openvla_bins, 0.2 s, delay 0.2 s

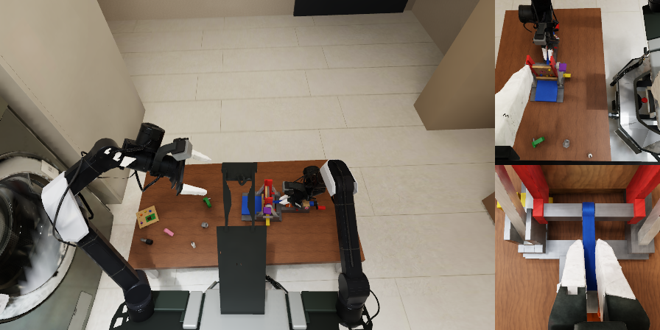R 155 159 1233, -74 37 56, 2 -83 56, 10. L -120 27 762, 90 25 37, 1 83 -56, 101. Camera 1455, -2 -57 -82

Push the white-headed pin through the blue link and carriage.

128 128 127 128 128 127 60 128 128 128 128 128 128 255
